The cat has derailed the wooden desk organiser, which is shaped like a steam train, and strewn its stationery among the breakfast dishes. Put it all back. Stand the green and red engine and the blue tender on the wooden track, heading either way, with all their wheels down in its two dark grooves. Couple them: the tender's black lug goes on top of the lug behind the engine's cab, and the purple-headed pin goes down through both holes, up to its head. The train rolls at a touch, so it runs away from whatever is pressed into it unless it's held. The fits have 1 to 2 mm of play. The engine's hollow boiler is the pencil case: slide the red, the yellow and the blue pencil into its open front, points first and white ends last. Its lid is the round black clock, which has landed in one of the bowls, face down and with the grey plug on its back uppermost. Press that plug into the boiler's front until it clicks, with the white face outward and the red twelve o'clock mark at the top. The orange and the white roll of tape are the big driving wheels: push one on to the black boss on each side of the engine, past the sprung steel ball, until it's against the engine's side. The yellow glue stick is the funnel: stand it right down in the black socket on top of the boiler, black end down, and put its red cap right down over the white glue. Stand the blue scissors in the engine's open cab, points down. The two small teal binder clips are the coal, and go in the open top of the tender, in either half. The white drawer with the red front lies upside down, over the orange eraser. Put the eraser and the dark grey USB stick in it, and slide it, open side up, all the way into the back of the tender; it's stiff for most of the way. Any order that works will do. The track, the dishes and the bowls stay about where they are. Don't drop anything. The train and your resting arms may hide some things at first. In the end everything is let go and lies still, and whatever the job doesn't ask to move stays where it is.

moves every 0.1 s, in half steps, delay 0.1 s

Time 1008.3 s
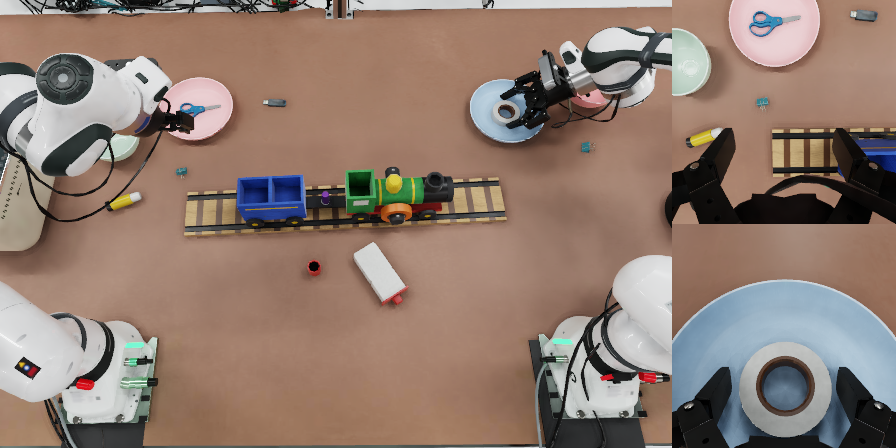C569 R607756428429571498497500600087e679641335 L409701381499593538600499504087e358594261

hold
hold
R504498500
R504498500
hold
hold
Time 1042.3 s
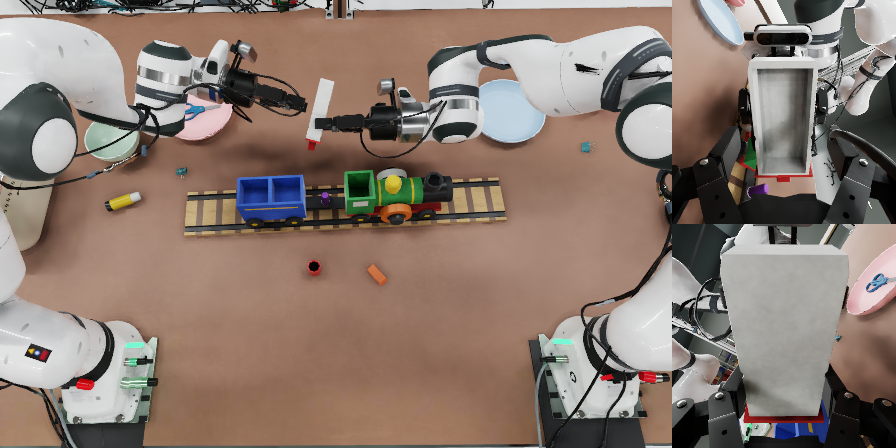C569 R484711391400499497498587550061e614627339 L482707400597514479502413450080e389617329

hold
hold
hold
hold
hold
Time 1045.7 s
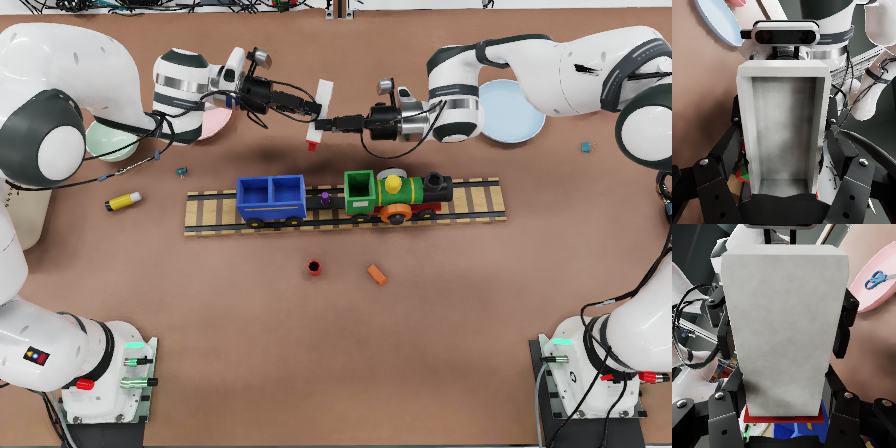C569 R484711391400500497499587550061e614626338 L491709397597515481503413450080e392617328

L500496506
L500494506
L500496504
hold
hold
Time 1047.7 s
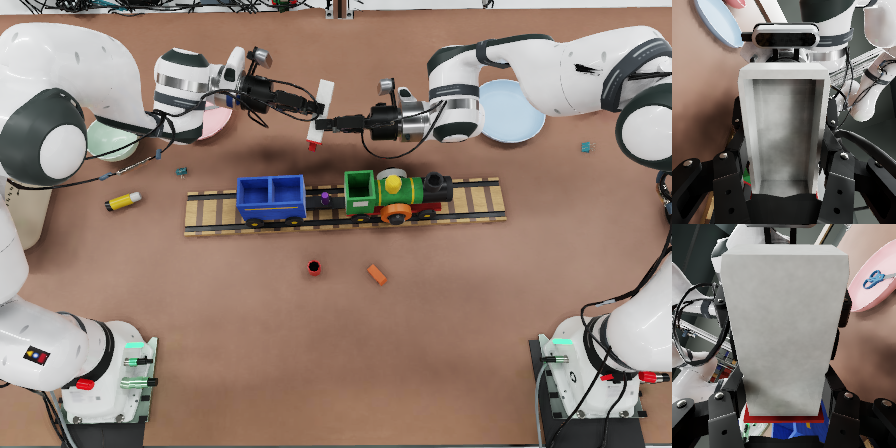C569 R485712391400501497499587550061e614626338 L491709398597514481503413450061e392618329

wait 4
R498498498502500502522
R498498498502500502522
R498498498502500502522
R500502502500502500517
R506512508
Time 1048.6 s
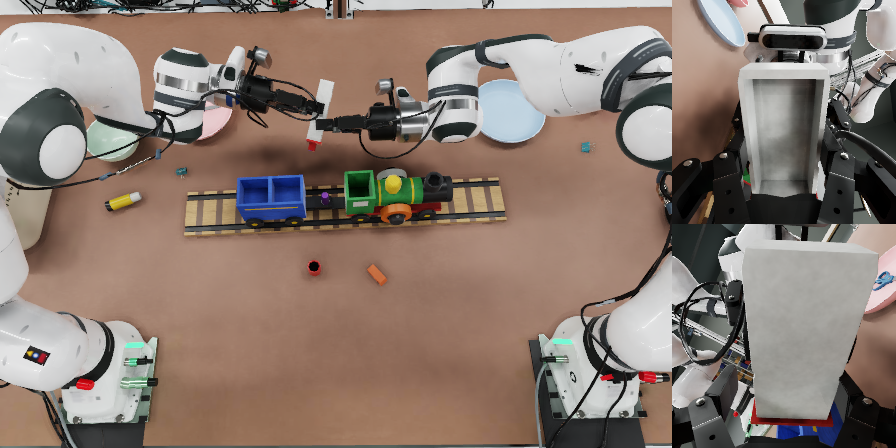C569 R483710389400499496497586551080e614626338 L491709399597515481504412452061e392617329

R508514512496504496500 L500498496
R508514510 L500498496
R508514510 L500496496
R504512506 L500496498
R502508504 L500496498
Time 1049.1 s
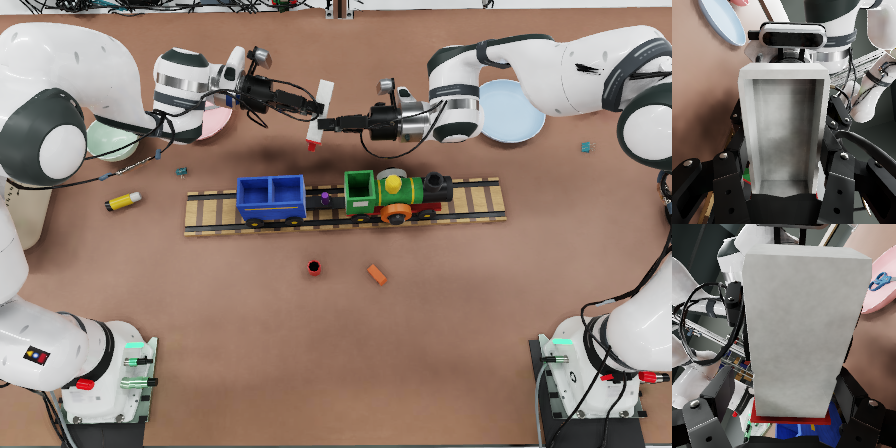C569 R484711390400499496497586551083e614626338 L491709398597515481504412452061e392617329

R498504504 L500496498
R496502502 L500496498
R512500502 L502498498502500502490
R526500500 L502502498502502504490
R552494501500500496500 L504506498504502508490
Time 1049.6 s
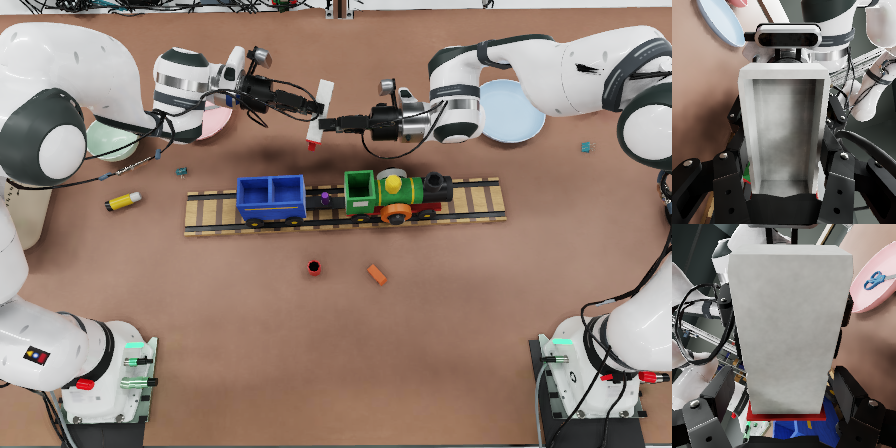C569 R485712391400500497499587550083e615626338 L491709398597515481504413450061e392617328

R578484499502498492500 L504512502504500512490
R610462491502498480500 L506516506506498516490
R634444483502496468500 L506518506506498518490
R656438474502494456500 L506518506504500520490
R668440468505494446500 L506518506504500520490
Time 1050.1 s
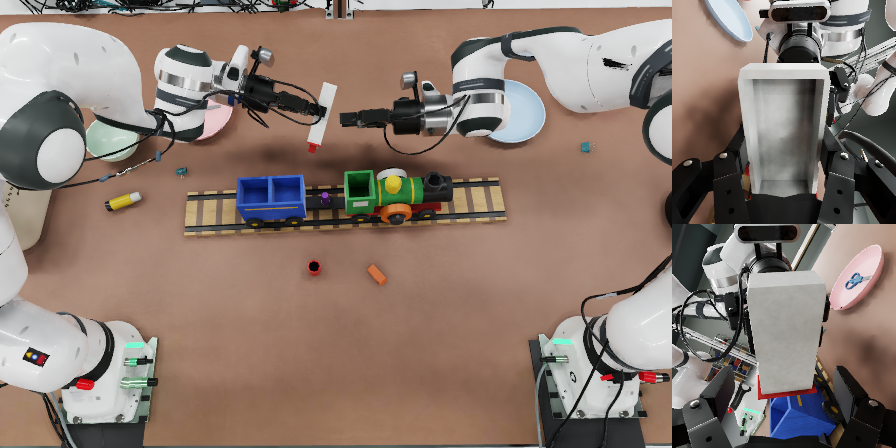C569 R500710394400509499507587549083e620618332 L491711398596522480509416446061e393616327

R676450464505494442500 L508524510504500528490
R676458462505494442500 L510530514506498534490
R676470462505496442500 L514534516508498542490
R674480466505496442500 L520536518510498546490
R674486468503496442500 L522538520510500548490
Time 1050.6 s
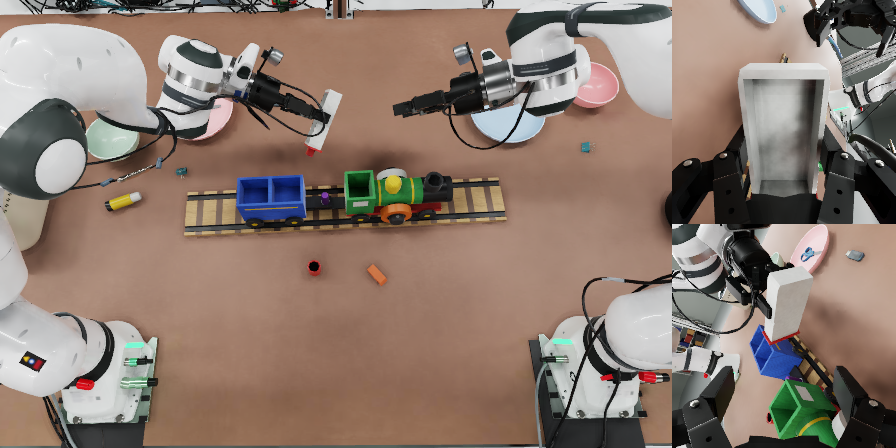C569 R527702392408538498532580550083e626600309 L492716398590539481521422441061e395614324

R672490472503496444500 L524540522512500548490
R672492476503498444500 L522544524512500550490
R670494476503498444500 L522546524512500550490
R668498476503496446500 L520544524510500546490
R666500474501496446500 L522544526510498540490
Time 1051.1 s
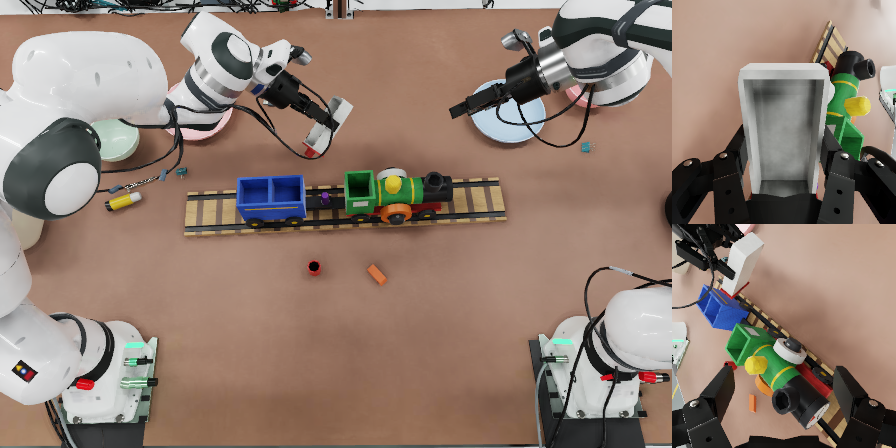C569 R563700389430571499561561551083e628594287 L494723399570569484543440433061e402613319

R646502475500496452500 L520546528508498536490
R628504475498496458500 L520550530506498534490
R594504477498494470500 L520554530506498534490
R570504479496494478500 L522554532506498534490
R542502482496494486500 L524554530508498532490
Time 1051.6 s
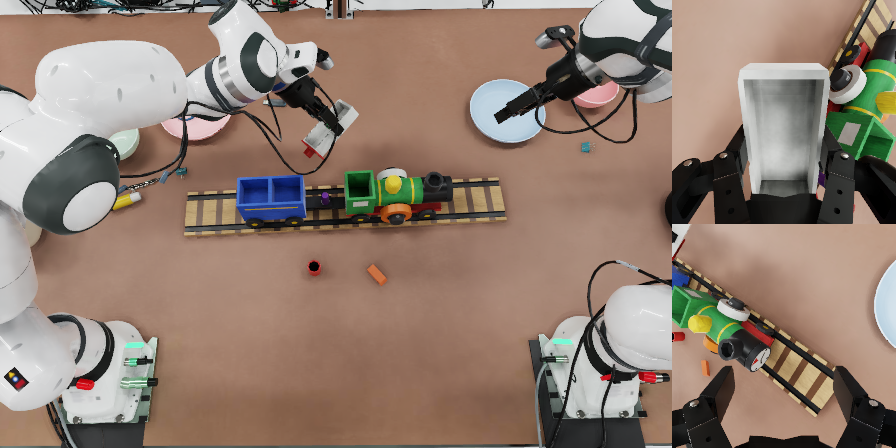C569 R586701387450587501575542551083e628593278 L495727399552584487553456428061e408615316

R526500486496494490500 L526552530508498532490
R516498486496494492500 L524548530508498530490
R514498488496494494500 L524546528506498528490
R514498488496494494500 L522546528506498526490
R512498488496494494500 L520546524504498526490
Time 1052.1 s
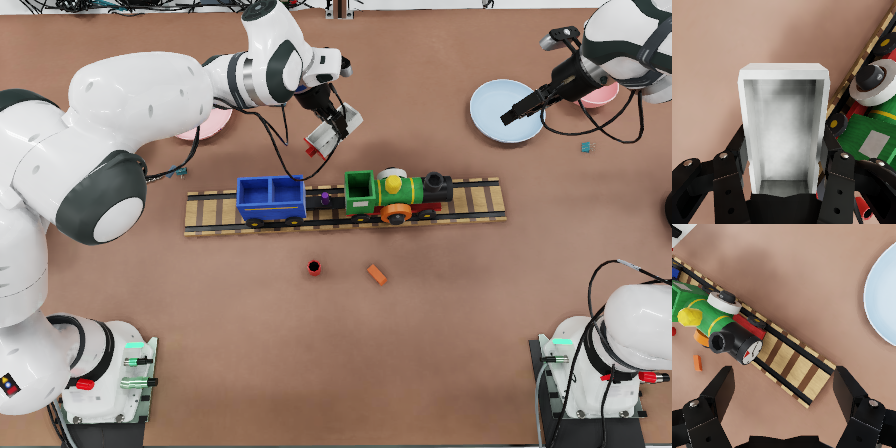C569 R589702387453588500576540551083e628593277 L497732401536593491558470425061e415619315

R510496492498496496500 L518546522502498528490
R506492496 L516544520502498528490
R504492500 L518542520504498528490
R502496502 L518542520504498526490
L518542518504498526490
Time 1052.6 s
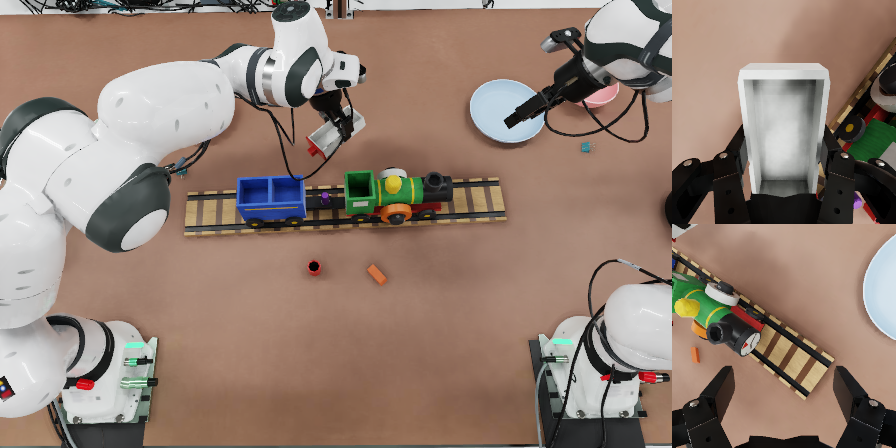C569 R591701385455589499576539553083e628593276 L499736402522597494561482423061e421624315

L516540518502500524490
L514540518502500524490
L514540520504498524490
L514542520504498522490
L514544518504498522490
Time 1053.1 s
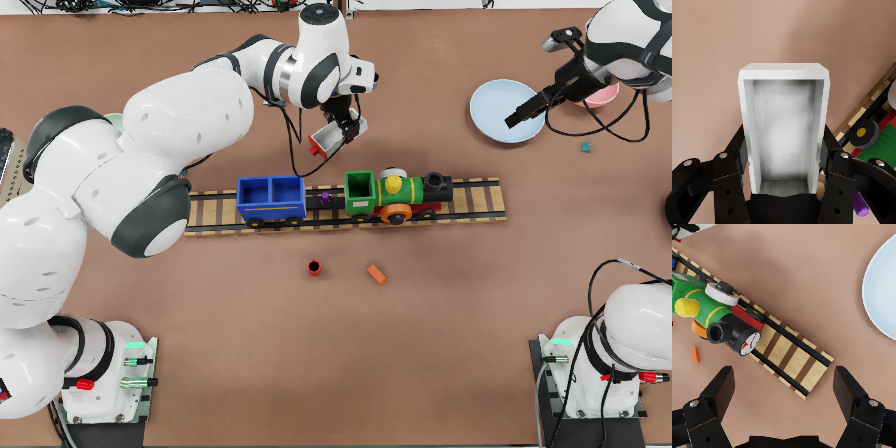C569 R591701385455589499576539553083e628593276 L500738403511599495561490421061e425629315

L514548514504498520490
L512552514504498520490
L510556514502496516490
L510558512502496514490
L508560512502496510490
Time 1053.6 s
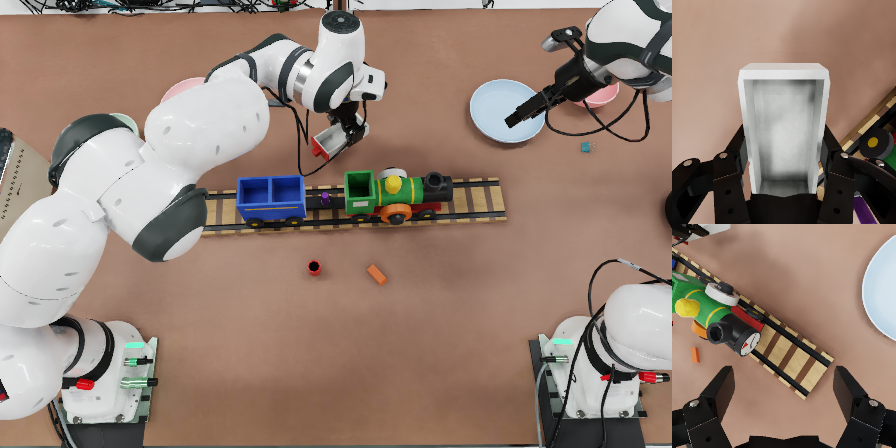C569 R591701385455589499576539553083e628593276 L501743404502600497560496420061e429636316

L506560512502496508490
L506554510502496506490
L506548512502496506490
L508538512502496504490
L510532514502496504490
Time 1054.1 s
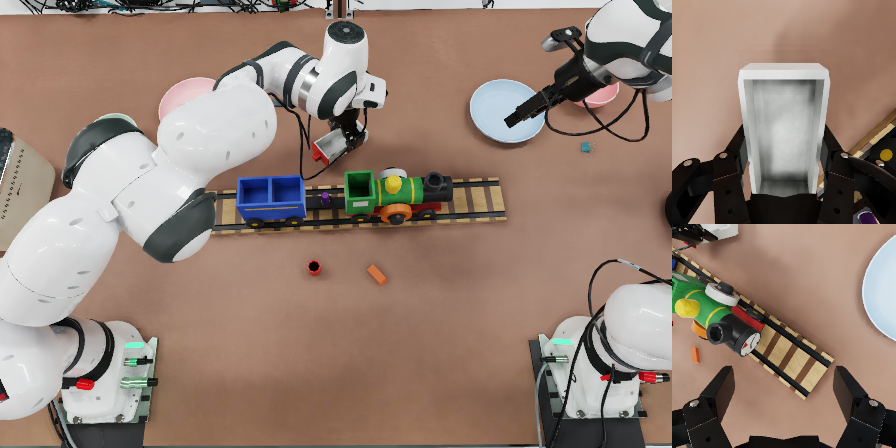C569 R591701385455589499575539553083e628593277 L500749403499600496560498420061e431640317

L510528514502496502490
L508526512502496502490
L508526512502494502490
L506526512502494502490
L508524512
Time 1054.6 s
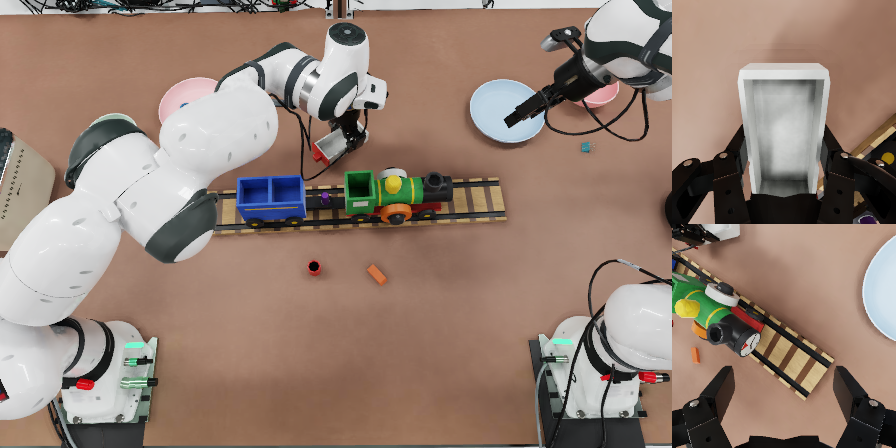C569 R591701386455589498575539553083e628593277 L501750404498600497561498420061e431641318

L508516512
L506508510
L504498506
L500492502
L498492498
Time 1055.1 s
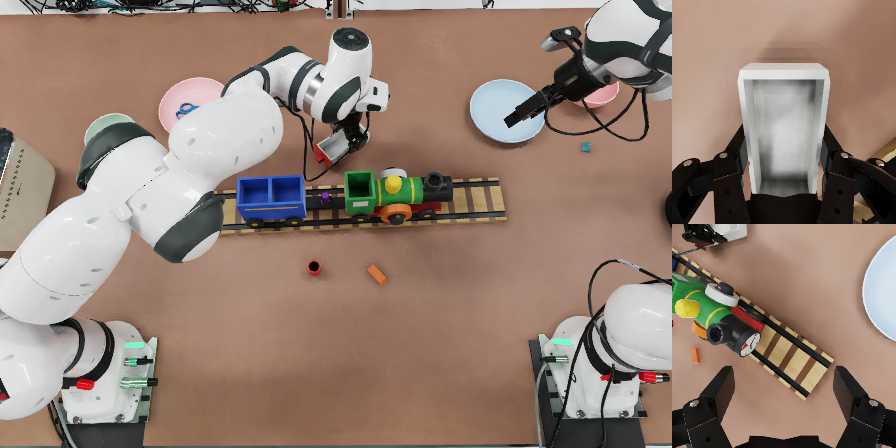C569 R591701386455589498575539553083e628593277 L502754406498600498562500422061e432645319

L496494496
L496496494
L496496492
L496496492
L496496492
L496496492
L496496492
L496498492
L496500492
L496502492500502502490
L496504492
L498506492
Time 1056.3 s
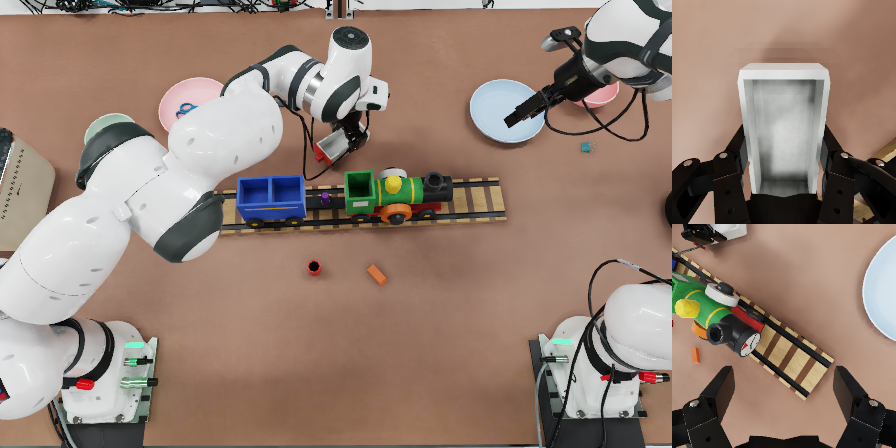C569 R591701386455589498575539553083e628593277 L501754406497600498562500421061e432645319

L500508492
L500514494
L500518496
L502520498
L504522500
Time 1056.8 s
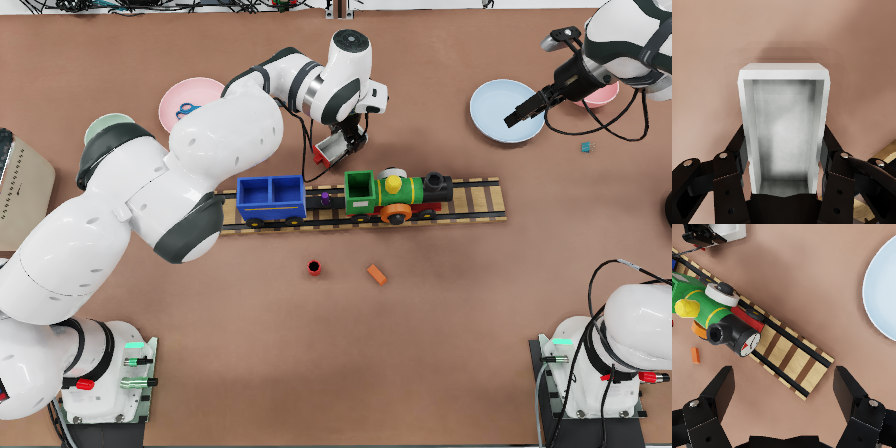C569 R591701386455589498575539553083e628593277 L500755405496600497562500421061e432645319

L508518502
L508514504
L510512506
L510512508
L510512508
L510512508
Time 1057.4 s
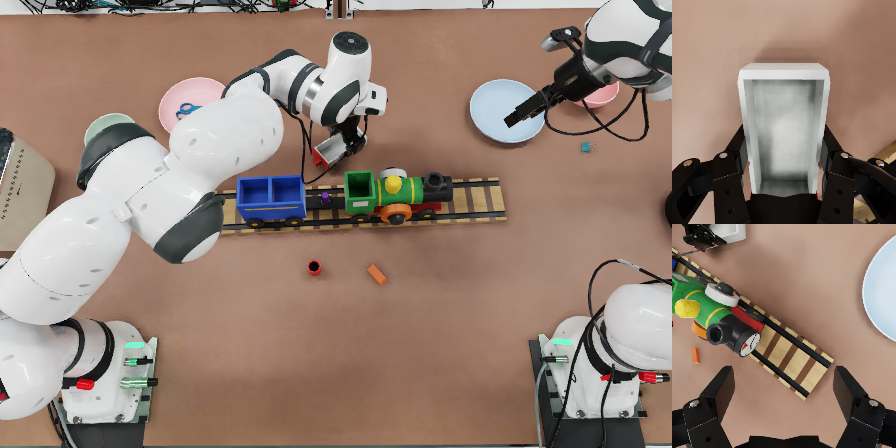C569 R591701386455589498575539553083e628593277 L500756404496600497562500421061e432645319

L508512506
L506512506
L504510504
L502506504
L502502504
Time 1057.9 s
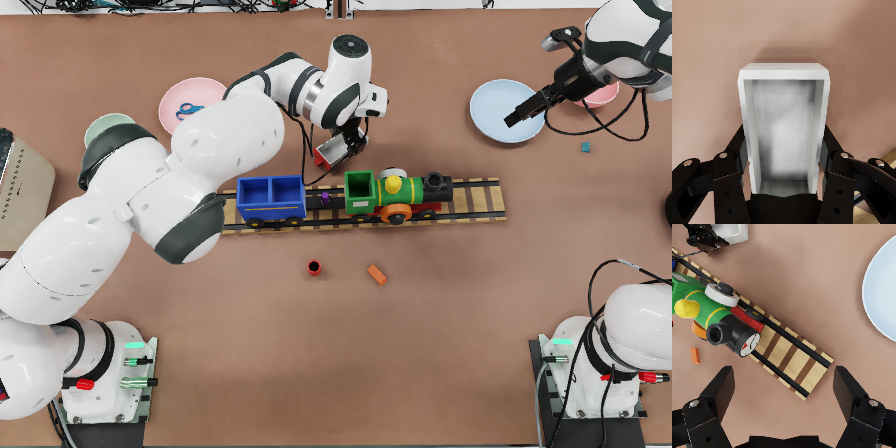C569 R591701386455589498575539553083e628593277 L501757404497600498562500421061e433645319

hold
hold
hold
hold
hold
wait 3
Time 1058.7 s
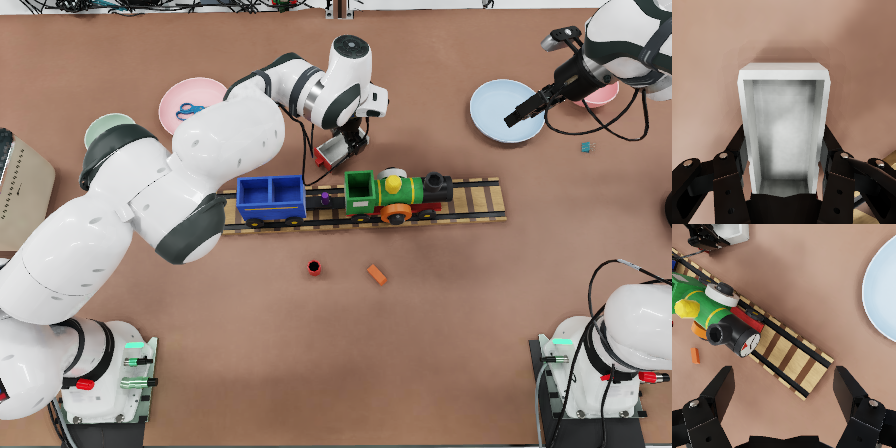C569 R591701386455589499575539553083e628593277 L501757405497600498561500421061e433646319

hold
hold
hold
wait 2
L498500498500500500522
L498500498500500500522
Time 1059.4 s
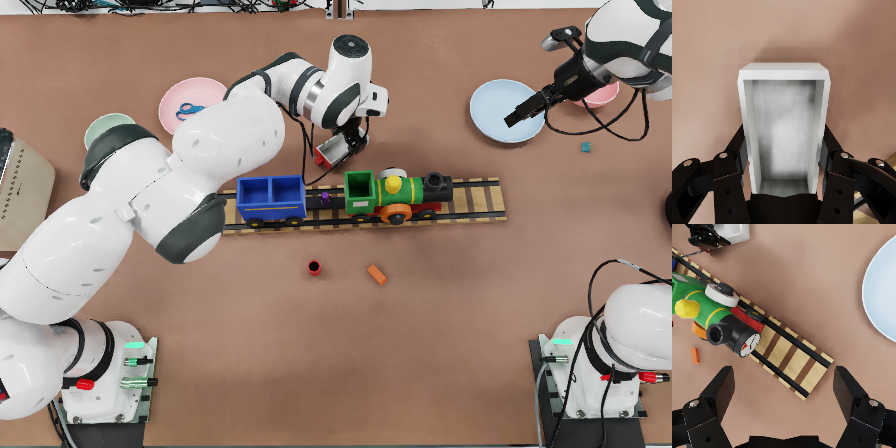C569 R591701386455589499575539553083e628593277 L501758405497600499562501421061e433646319

L498500498500500500522
L498500498500500500515
hold
hold
hold
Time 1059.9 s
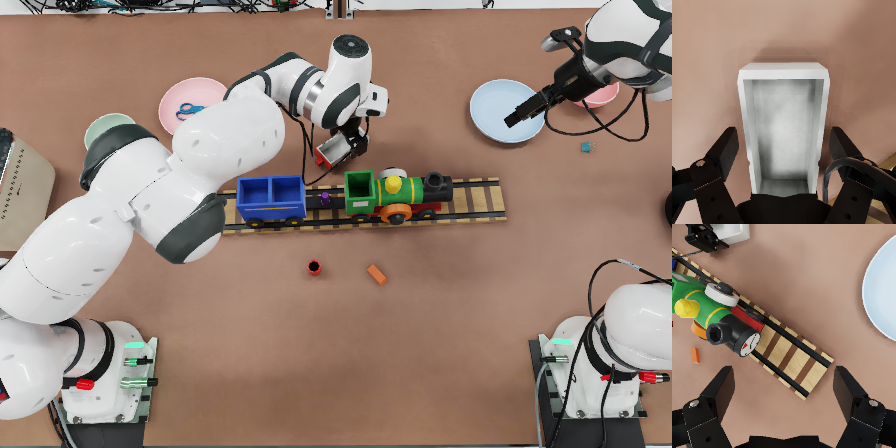C569 R591701386455589499575539553083e628593277 L501757405497600499561501421083e433645319

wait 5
L498484498
L500470498
L500440494500504500500
L502412490500508500500
L502376472498520502500
L504352454498530500500
L507346424498542500460
L509352398496550500460
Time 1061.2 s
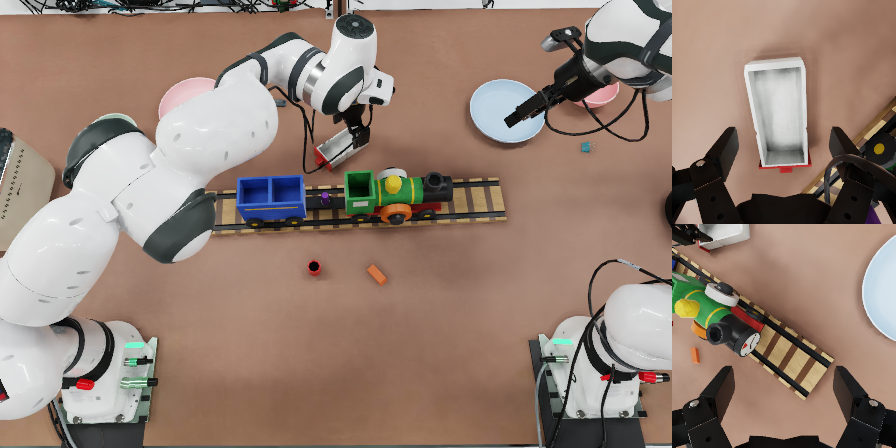C569 R591701386455589499575539553083e628593277 L504741404497600500552501415082e430638316

L511376370496554500460
L513396354496558500474
L516424342496560500490
L514440336496562498500
L516460334498562498500
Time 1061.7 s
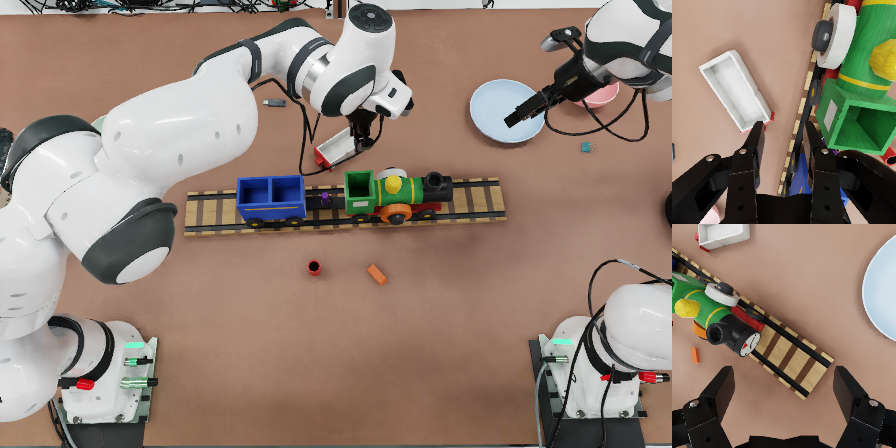C569 R591701386455589499575539553083e628593277 L509720383497600499519500402039e425621305

L516472336500562496500
L518490338500562496500
L518502340500564496500
L520520346500564496500
L519532352502562496500
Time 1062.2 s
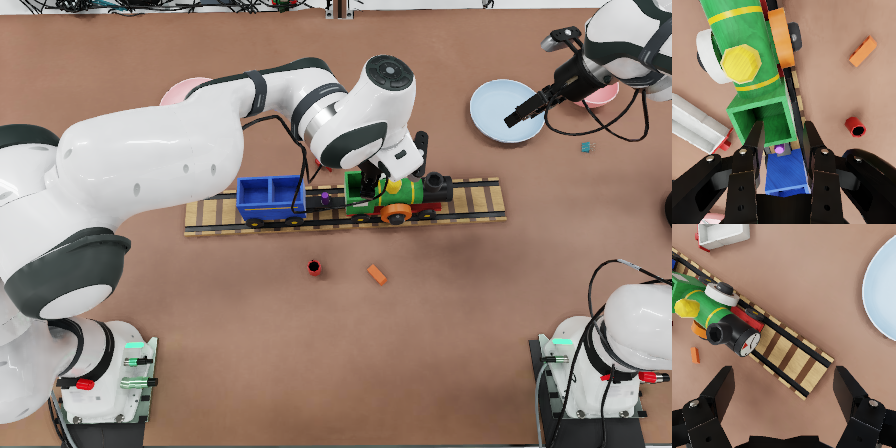C569 R591701386455589499575539553083e628593277 L514717353497600498478498402039e419611295

L519554360502562494500
L519568368502560494500
L515590386502558494500
L513608404502554496500
L513612434502546496500
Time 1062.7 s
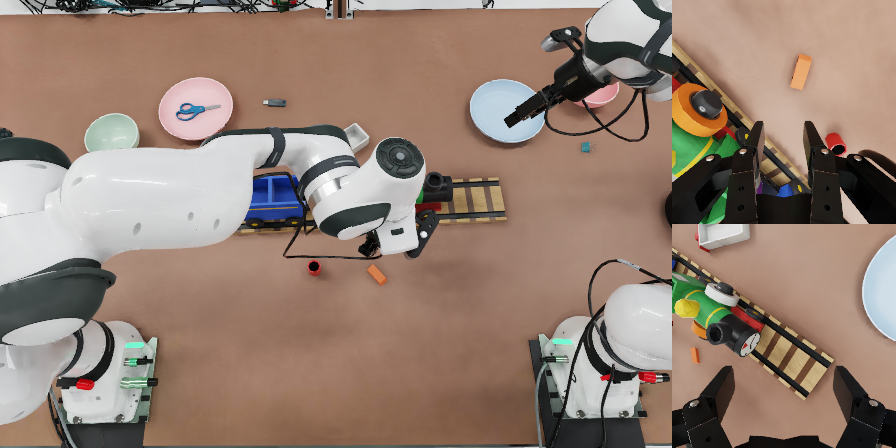C569 R591701386455589499575539553083e628593277 L518730326498600499442498419039e419609289

L514612456502538496500
L516590476502526496500
L516566488502518496500
L516536496502510496500
L516514500500506496500
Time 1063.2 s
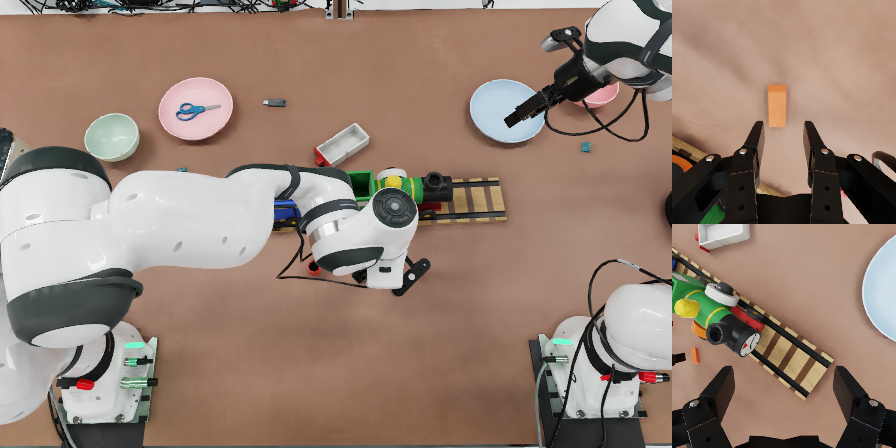C569 R591701386455589499575539553083e628593277 L519748318498600500426498432039e425614289

L514500502
L514496502
L514496502
L514496502
L514498502
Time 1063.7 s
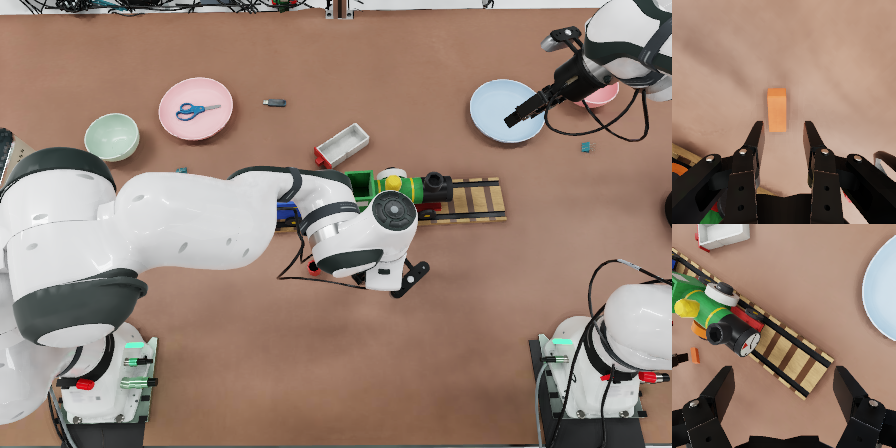C569 R591701386455589499575539553083e628593277 L519749318499600500425499434039e425615290

L510498502
L506500502
L504502502
L502504500
L502504500
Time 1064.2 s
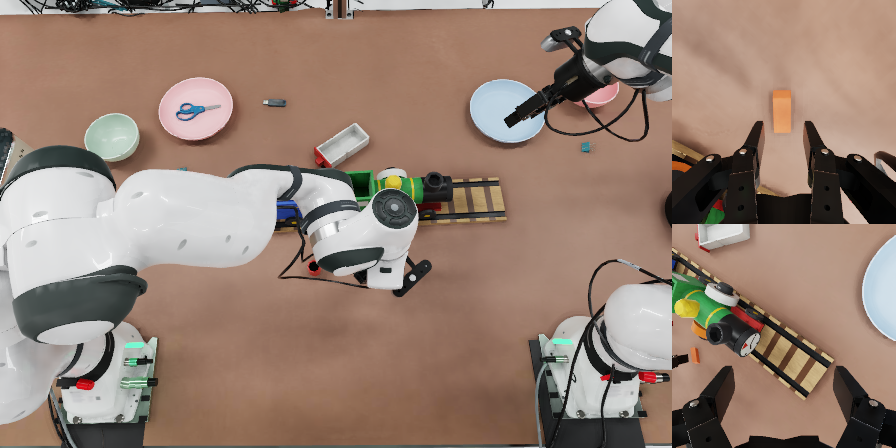C569 R591701386455589499575539553083e628593277 L520748318500600499425500434039e425615290

L502504500
L502504500
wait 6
L500508500
L500518500
L500530498
